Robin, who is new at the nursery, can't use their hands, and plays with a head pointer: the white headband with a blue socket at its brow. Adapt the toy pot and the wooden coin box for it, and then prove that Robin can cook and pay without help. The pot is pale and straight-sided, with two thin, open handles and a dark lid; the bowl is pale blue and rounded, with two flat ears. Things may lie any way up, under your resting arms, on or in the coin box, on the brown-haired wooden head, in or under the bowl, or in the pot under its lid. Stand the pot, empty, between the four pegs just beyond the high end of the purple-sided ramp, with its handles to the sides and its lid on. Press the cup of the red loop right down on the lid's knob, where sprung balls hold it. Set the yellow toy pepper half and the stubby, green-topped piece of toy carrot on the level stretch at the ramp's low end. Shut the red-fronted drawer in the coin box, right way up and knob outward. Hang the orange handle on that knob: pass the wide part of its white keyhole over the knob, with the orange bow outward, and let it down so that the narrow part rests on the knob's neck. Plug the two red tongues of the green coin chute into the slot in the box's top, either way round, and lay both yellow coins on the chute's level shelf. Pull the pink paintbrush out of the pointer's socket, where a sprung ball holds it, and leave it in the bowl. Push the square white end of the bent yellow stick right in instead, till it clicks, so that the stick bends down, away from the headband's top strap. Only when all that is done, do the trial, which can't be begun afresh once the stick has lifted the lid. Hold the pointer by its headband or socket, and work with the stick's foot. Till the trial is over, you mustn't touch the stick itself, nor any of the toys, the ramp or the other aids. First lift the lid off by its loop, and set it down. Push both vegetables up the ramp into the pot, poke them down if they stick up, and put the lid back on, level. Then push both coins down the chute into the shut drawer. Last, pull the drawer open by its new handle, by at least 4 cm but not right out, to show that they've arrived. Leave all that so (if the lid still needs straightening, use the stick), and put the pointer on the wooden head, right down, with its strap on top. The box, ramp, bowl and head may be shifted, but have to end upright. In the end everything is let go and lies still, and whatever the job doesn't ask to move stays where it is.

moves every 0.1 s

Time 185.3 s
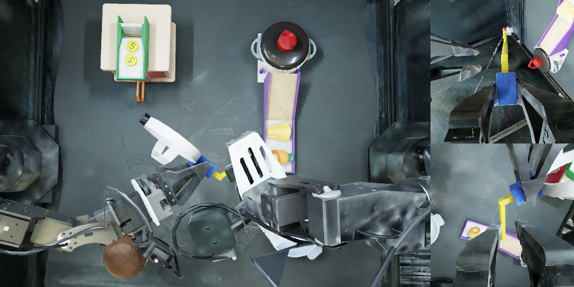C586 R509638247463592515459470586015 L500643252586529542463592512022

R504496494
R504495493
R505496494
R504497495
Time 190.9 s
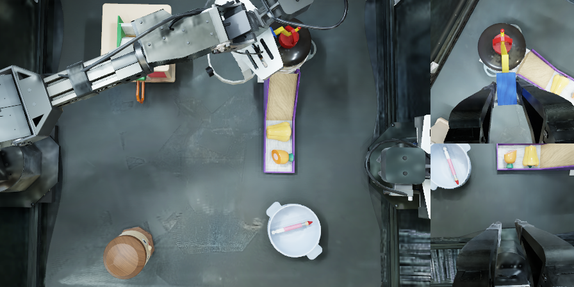C586 R575653250466594500501500600015 L527662311544585527551501414022

hold
hold
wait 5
L492491496500497499490
L483483492499494500490
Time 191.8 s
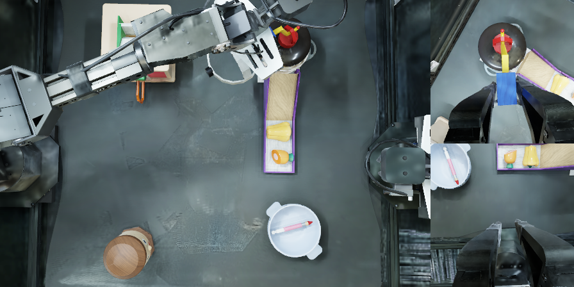C586 R575653250466594500501500600015 L526661311543586528553501415022

L470473487499490500490
L462463484500489500490
L461471481500489500490
L462482481500490500490
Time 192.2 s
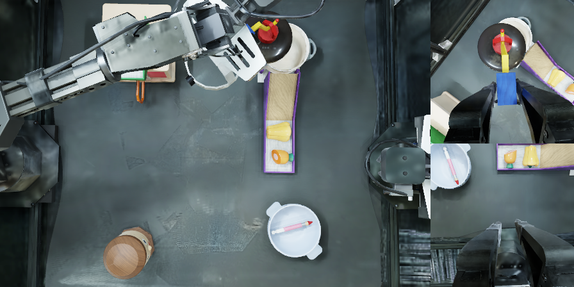C586 R575653250466594500501500600015 L514652308539586533565500424022

L463505484501491501490
L463522484501491501490
L463535485501493500490
L463540484501494500490
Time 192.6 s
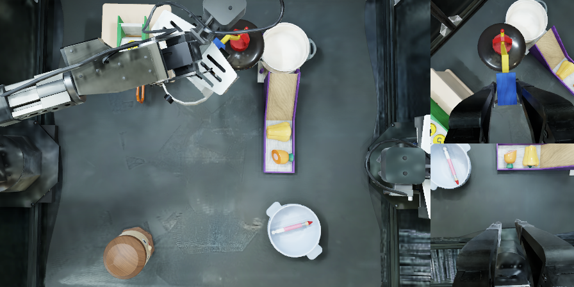C586 R575653250466594500501500600015 L502659303535586538574500433022

L464541484501496500490
L466540483500497500490
L475536487
L483535490
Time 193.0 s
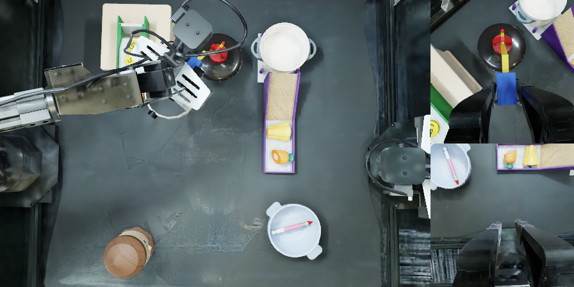C586 R575653250466594500501500600015 L492671300534585540577499436022

L491533493
L494532494
L496528495
L497528495
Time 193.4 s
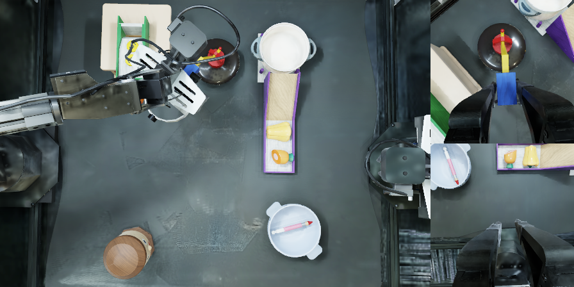C586 R575653250466594500501500600015 L491678299536584540577498436022

L497528495500501503490
L497528496500501503490
L497522495500501503490
L496516495500501503490
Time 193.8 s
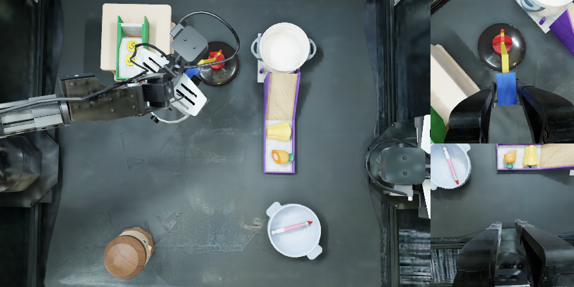C586 R575653250466594500501500600015 L491683299535584541577498436022

L496512494500501503490
L496512495499501503490
L496511494499501503490
L496511495500501503490
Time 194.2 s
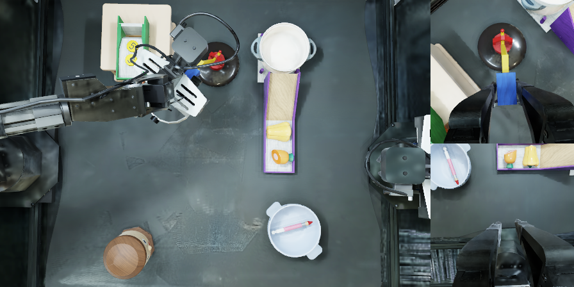C586 R575653250466594500501500600015 L491684299535585540577499436022

L497509496
L498505498
L498503499
hold
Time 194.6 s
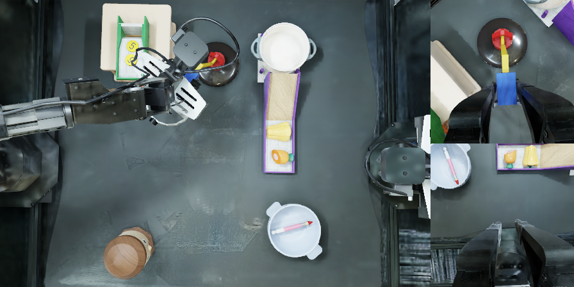C586 R575653250466594500501500600015 L490685298534585540577500436022

hold
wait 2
L492501490
L483502481499500501490
L483496478
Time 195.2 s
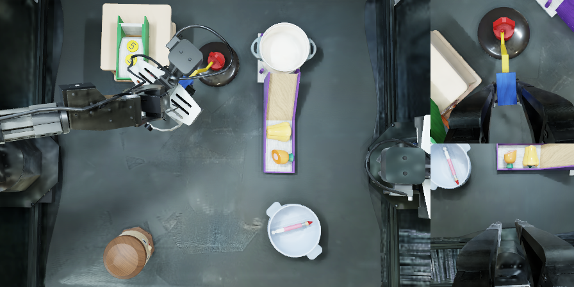C586 R575653250466594500501500600015 L486687294532586540577501436022

L487491482
L487483486
L486477487501501499490
L494477486500504499490
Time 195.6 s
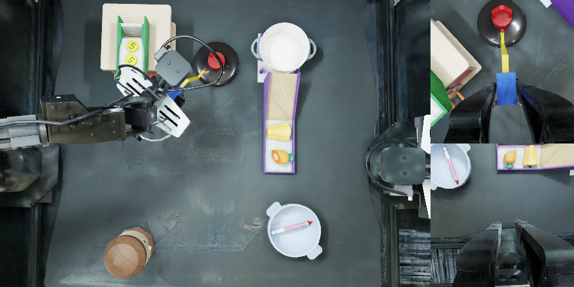C586 R575653250466594500501500600015 L482682289533586539576501435022

L501481485499506500490
L519488482498514502490
L537489478498521502490
L555492471498529501490
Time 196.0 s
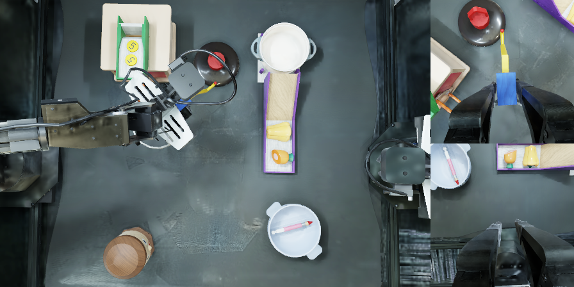C586 R575653250466594500501500600015 L489680282536588531561503421022

L564495466497533500490
L570494462498536497490
L570494462498536495490
L561493466499530493490
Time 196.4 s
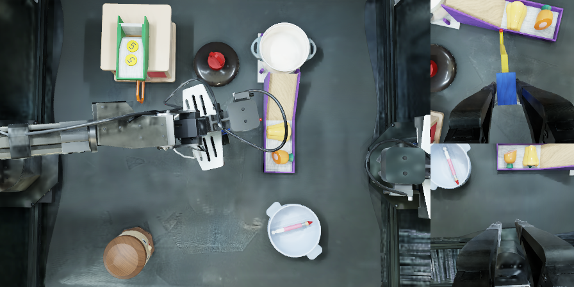C586 R575653250466594500501500600015 L511681270545589510520501402022

L552494471499525493490
L536496481499516493490
L524499488499509494490
L515506495500504495490
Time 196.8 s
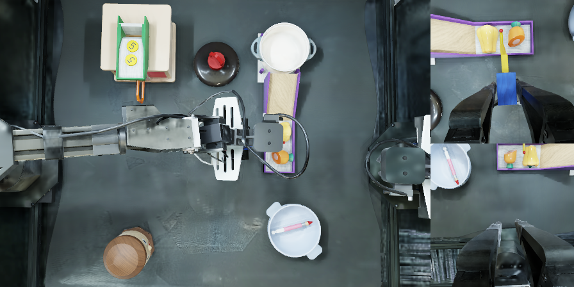C586 R575653250466594500501500600015 L521684263549587500500500400022

L510513498500502496490
L507509498
L502504499
L502497499
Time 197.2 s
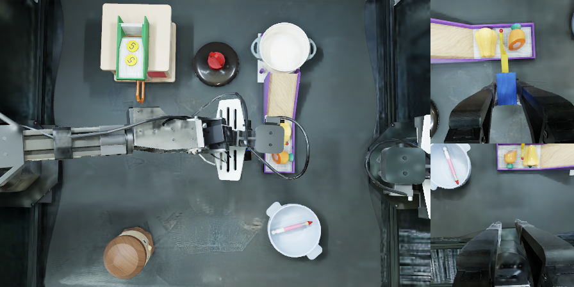C586 R575653250466594500501500600015 L523688263551586500499501400022

L502496499
L501496499
L502496499
L501496499
L501496499
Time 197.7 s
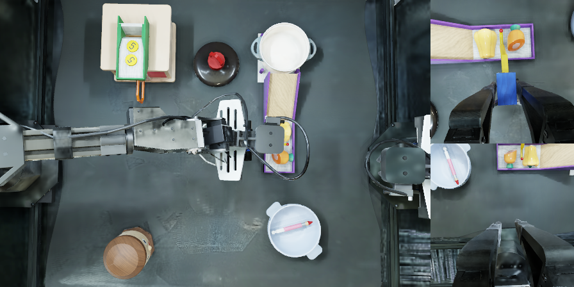C586 R575653250466594500501500600015 L523688263551586500499500400022

L501496500
L501497500
L501497500
L501497500
L501497500
L500496500
L500497500
L500497500
L501497500
L501498500
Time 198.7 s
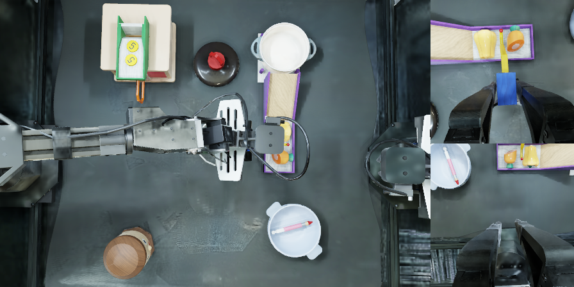C586 R575653250466594500501500600015 L523687263552585500499500400022

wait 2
L501504499
L502510499
L502514499
L499521500
L497527500
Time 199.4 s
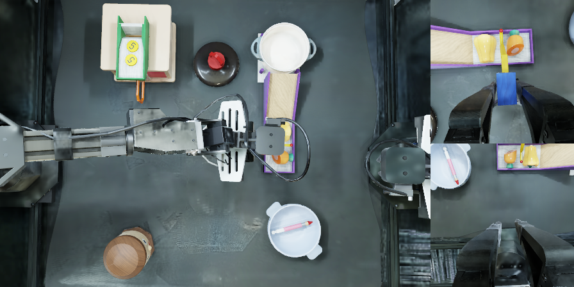C586 R575653250466594500501500600015 L524688262554584500499501400022

L497529500499500503490
L497523500499500503490
L497518500499499503490
L496515501
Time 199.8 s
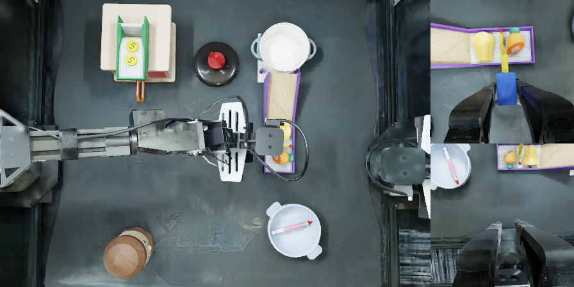C586 R575653250466594500501500600015 L525691262554584499499500400022

L496514501
L496514501500500503490
L496515501500500503490
L497510501
L498505501
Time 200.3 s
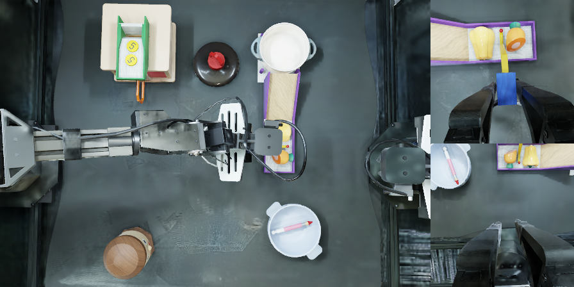C586 R575653250466594500501500600015 L524694262553585499499500400022

L499504501
hold
hold
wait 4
L500499509
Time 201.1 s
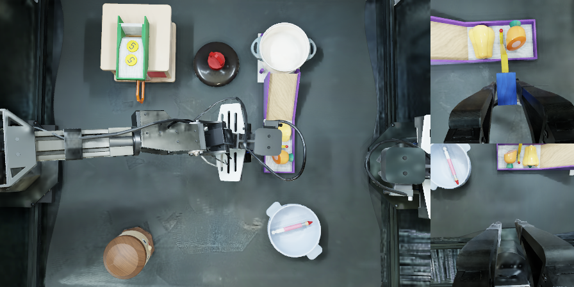C586 R575653250466594500501500600015 L524695262552585499498500400022

L500500517
L499500524
L500500528
L502497527
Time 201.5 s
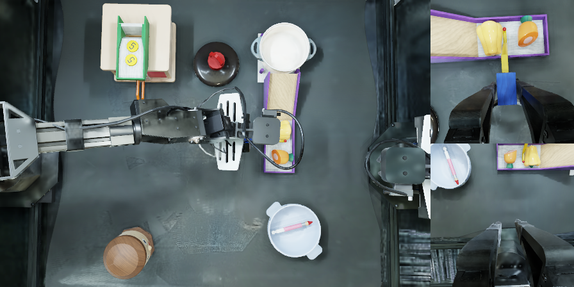C586 R575653250466594500501500600015 L523696268551586499498500400022

L503496525
L504495525
L504494526
L504493526
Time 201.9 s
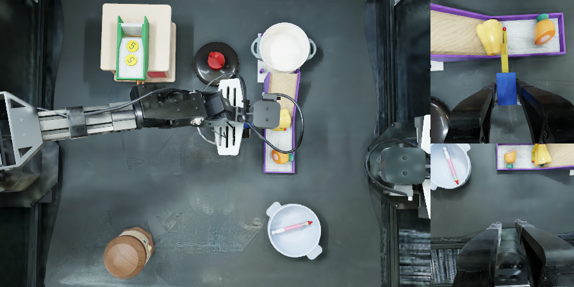C586 R575653250466594500501500600015 L523696275551586499498500400022

L504491526
L504487524
L504484524
L504483523
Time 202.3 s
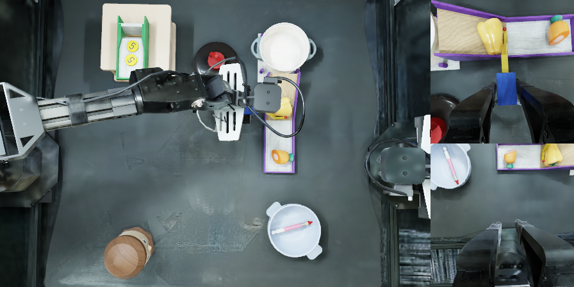C586 R575653250466594500501500600015 L523694282551586498498499400022

L503483524
L503482524
L503481524
L504481523
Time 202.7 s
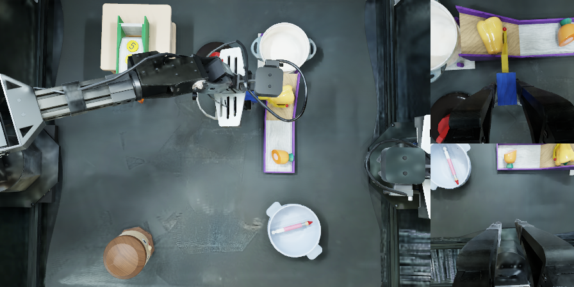C586 R575653250466594500501500600015 L523690289551586498498500400022

L503481522
L503481522
L503480523
L503480522
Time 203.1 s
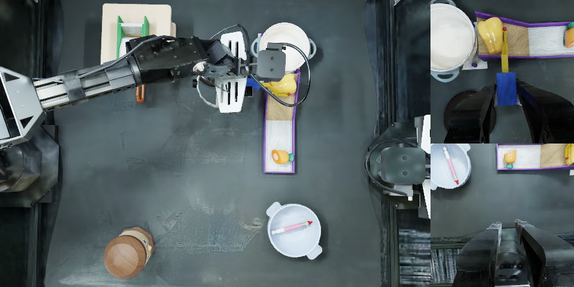C586 R575653250466594500501500600015 L523686295551586498498499400022

L502481524
L502482524
L502483525
L502486526
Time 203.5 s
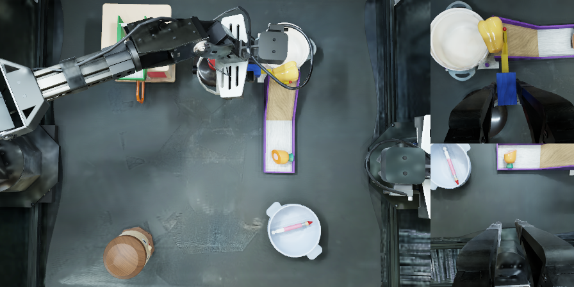C586 R575653250466594500501500600015 L523682301551586498498499400022

L502490526
L502491527
L502491527501499498490
L501487519
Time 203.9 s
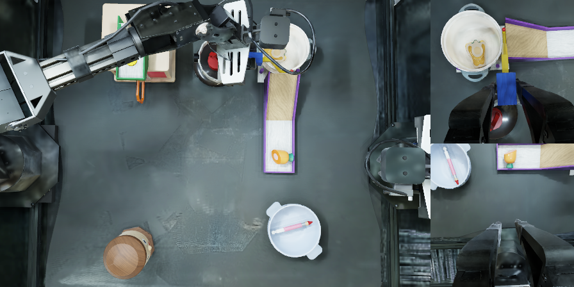C586 R575653250466594500501500600015 L524682307551586498498499400022

L499482512500498499490
L500479503
L502478496
L502477492
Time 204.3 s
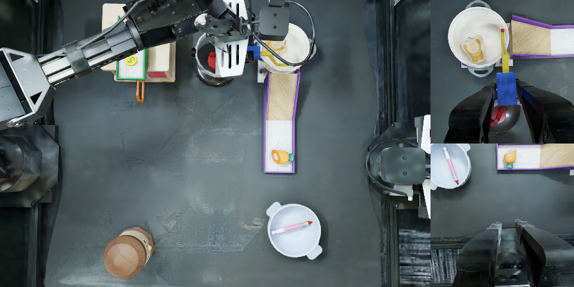C586 R575653250466594500501500600015 L523680309549587498499498400022

L503474487501500497490
L504473488502500496490
L504477491502501496490
L502482496501500497490
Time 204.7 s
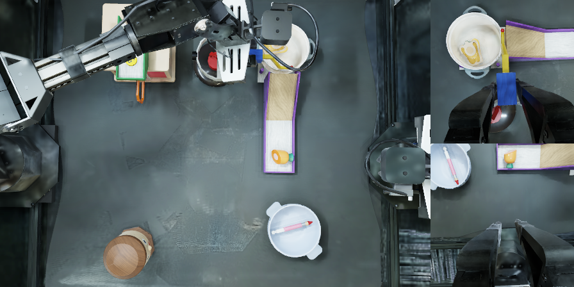C586 R575653250466594500501500600015 L523677306550587499499499400022

L500486498
L501486498
L501485498
L500488499
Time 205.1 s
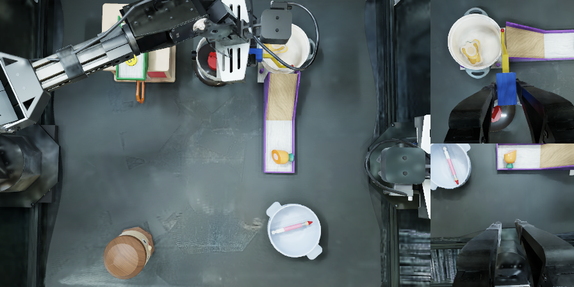C586 R575653250466594500501500600015 L523675306551586499500499400022

L501491499
L501495499
L501498499
hold
L501498501
hold
hold
L501498500
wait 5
L503502486
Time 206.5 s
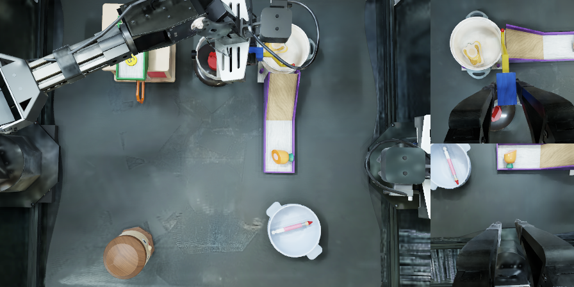C586 R575653250466594500501500600015 L523673306552586500500500400022

L506504472
L506507454500500502490
L504511444
L502512436
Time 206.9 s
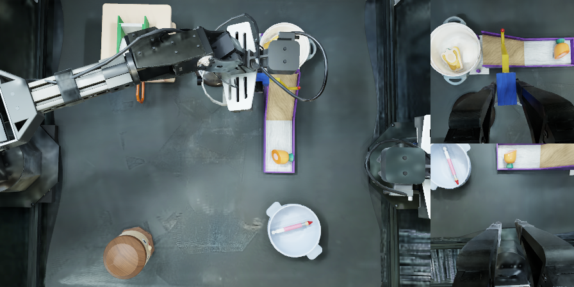C586 R575653250466594500501500600015 L526674290552586500501499400022

L500512433
L496513433
L493513433
L491512439
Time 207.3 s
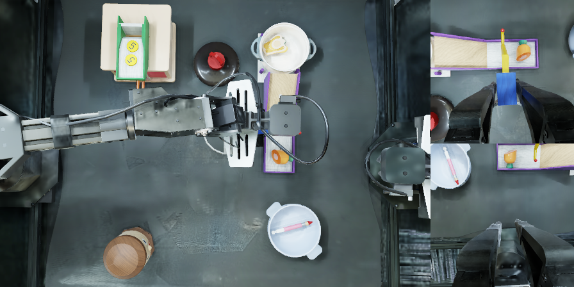C586 R575653250466594500501500600015 L527676266552586500501499400022

L489513445501502500490
L490513461
L490515471
L492517485
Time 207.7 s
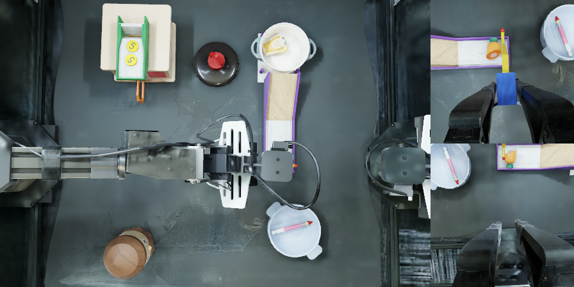C586 R575653250466594500501500600015 L524678250553585499499499400022

L493519492
L495526499
L496532502
L496527503
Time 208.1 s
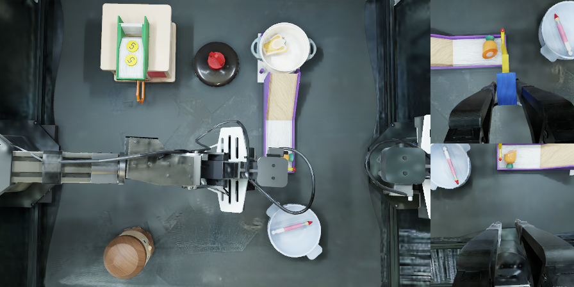C586 R575653250466594500501500600015 L524681249555584499500500400022

L496523502
L495520503500500504490
L495519502500500504490
L495519502500500504490
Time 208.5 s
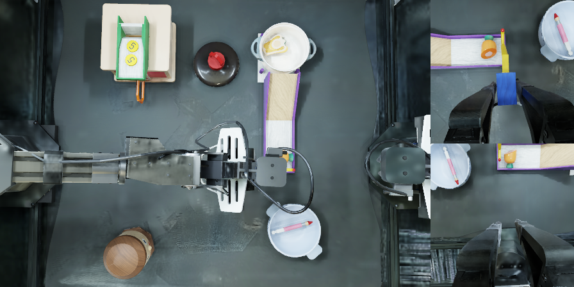C586 R575653250466594500501500600015 L524682249554584499500499400022

L496519503501500504490
L497514502
L498509502
L498504502
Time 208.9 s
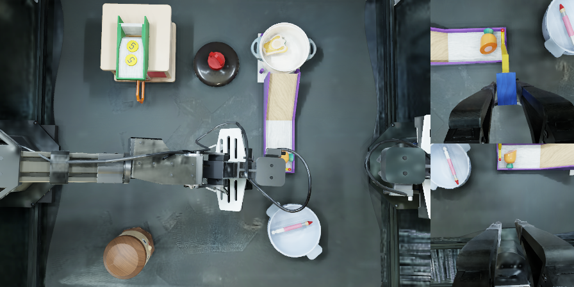C586 R575653250466594500501500600015 L523686249552585499499499400022

hold
hold
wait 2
L501505502
L503509504
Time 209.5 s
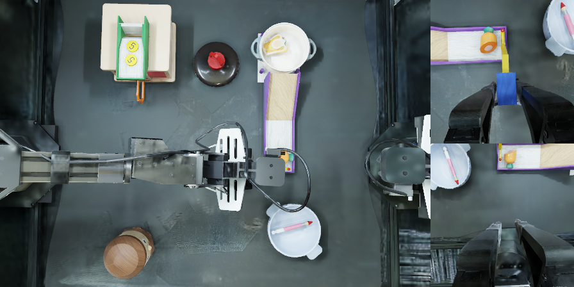C586 R575653250466594500501500600015 L523687249552586499499500400022

L503513503
L502513503
L501514504
L501514503
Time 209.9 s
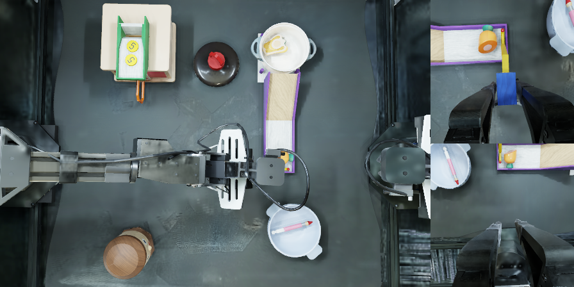C586 R575653250466594500501500600015 L524692249552586499499500400022

L500509504
L501503503
L500501502
L500500503
L500500503
L500500503
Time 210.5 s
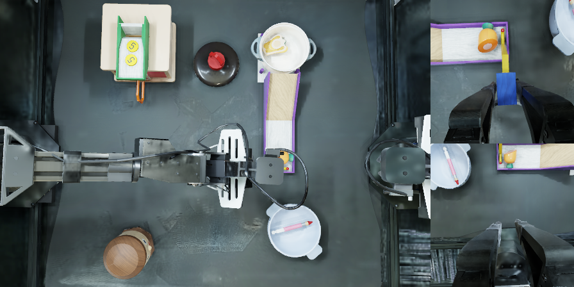C586 R575653250466594500501500600015 L524694249552586499499500400022

L500500502
hold
hold
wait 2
L501499508
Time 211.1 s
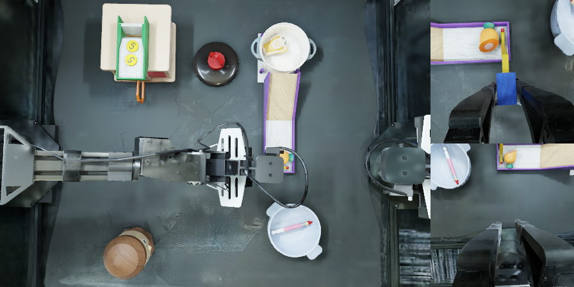C586 R575653250466594500501500600015 L524694250552586499499500400022

L501500516
L501500522
L501500524
L501500522
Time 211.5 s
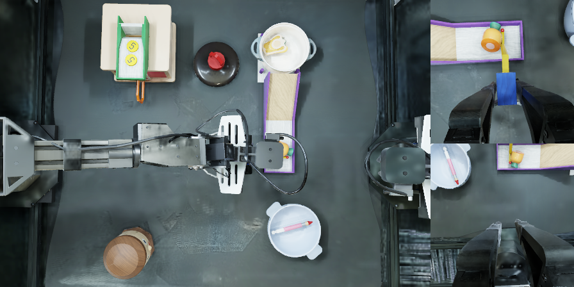C586 R575653250466594500501500600015 L524694257552586499499500400022

L501500520
L502499521
L503498521
L503498522
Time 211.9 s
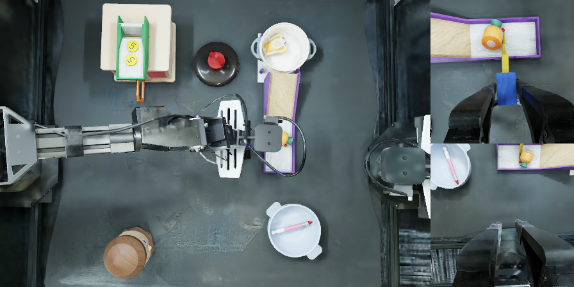C586 R575653250466594500501500600015 L523695264551586499499500400022

L504496521
L505495521
L505496521
L505495522
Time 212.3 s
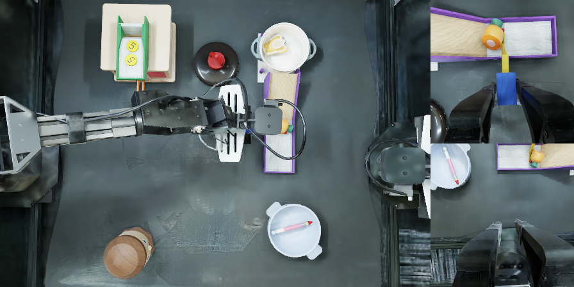C586 R575653250466594500501500600015 L523695272551586499499499400022

L504494521
L505494522
L505492521
L505490520
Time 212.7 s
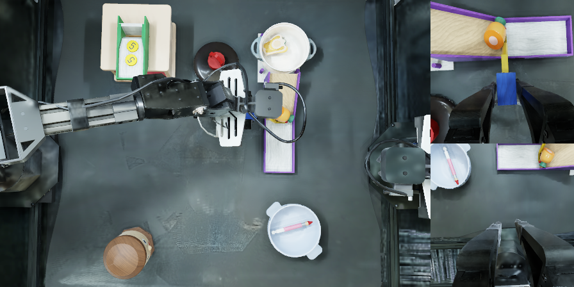C586 R575653250466594500501500600015 L523695279551586499499499400022

L504486519
L504485519
L504484520
L504484518
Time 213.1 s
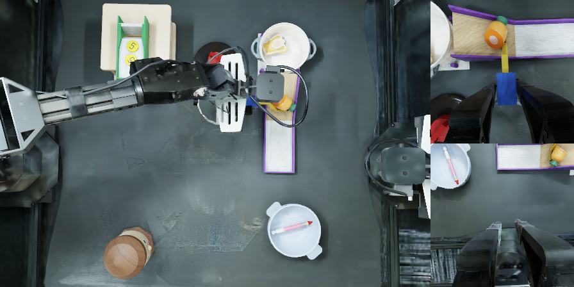C586 R575653250466594500501500600015 L523691286551586499499499400022

L504484519501500499490
L504484519
L504484519
L504483519
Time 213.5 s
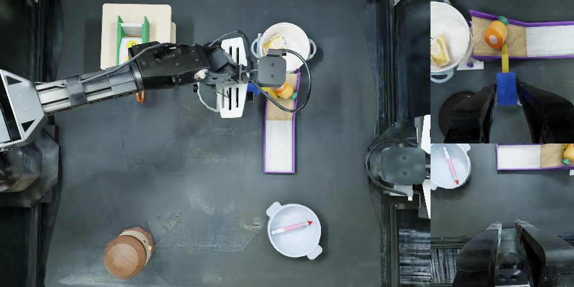C586 R575653250466594500501500600015 L523688293550586499499500400022

L504482519
L503484520
L504483519
L504484520
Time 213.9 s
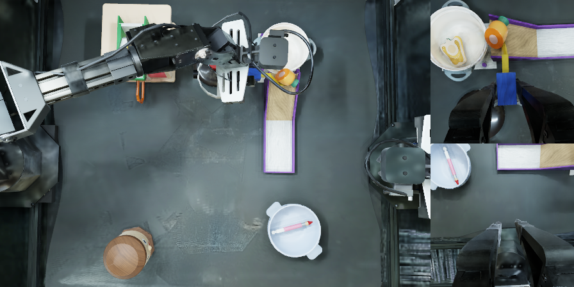C586 R575653250466594500501500600015 L524684300550586499499500400022

L504484519
L504487520
L503490521
L504491522
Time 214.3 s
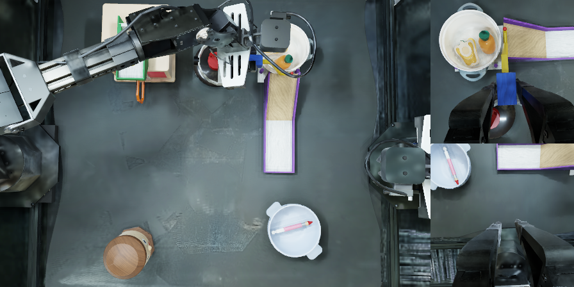C586 R575653250466594500501500600015 L524682306550586499498500400022

L503494523
L502488515
L500483504
L502480494
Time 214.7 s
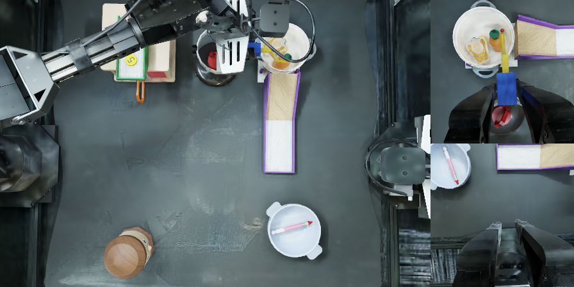C586 R575653250466594500501500600015 L523682311549587499499499400022

L502476491
L503473487
L505468483501500496490
L505472483501501497490
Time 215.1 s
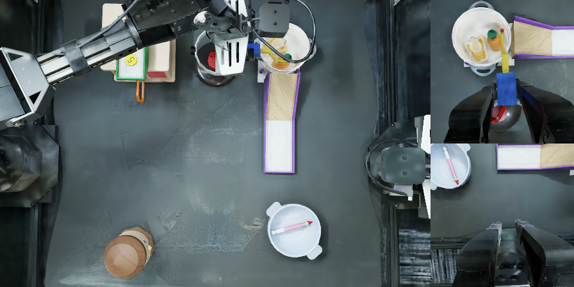C586 R575653250466594500501500600015 L523678309549587499500499400022

L504479487501501497490
L504483492501501497490
L503483494
L503485494
